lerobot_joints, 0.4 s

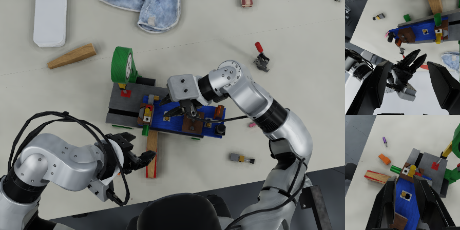R joints -73 -53 33 2 37 39 73, 294 -23 169, -6 82 -57, 100 6 -1, 21. L joints -106 72 -48 -8 2 -78 -60, 209 41 244, 22 -58 -78, 76 60 -24, 51. Camera 81 8 926, 25 -5 -97, -21 -98 0
{"right_j1.pos": -72.7, "right_j2.pos": -52.6, "right_j3.pos": 33.1, "right_j4.pos": 2.3, "right_j5.pos": 37.4, "right_j6.pos": 39.2, "right_j7.pos": 72.7, "right_grip.pos": 25, "left_j1.pos": -106.3, "left_j2.pos": 71.7, "left_j3.pos": -47.8, "left_j4.pos": -8.0, "left_j5.pos": 1.6, "left_j6.pos": -77.9, "left_j7.pos": -59.8, "left_grip.pos": 63}

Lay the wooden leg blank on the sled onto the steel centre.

{"right_j1.pos": -81.4, "right_j2.pos": -45.0, "right_j3.pos": 45.5, "right_j4.pos": 0.2, "right_j5.pos": 24.0, "right_j6.pos": 23.0, "right_j7.pos": 83.8, "right_grip.pos": 41, "left_j1.pos": -86.9, "left_j2.pos": 82.7, "left_j3.pos": -42.4, "left_j4.pos": -8.3, "left_j5.pos": 18.3, "left_j6.pos": -75.2, "left_j7.pos": -57.4, "left_grip.pos": 64}
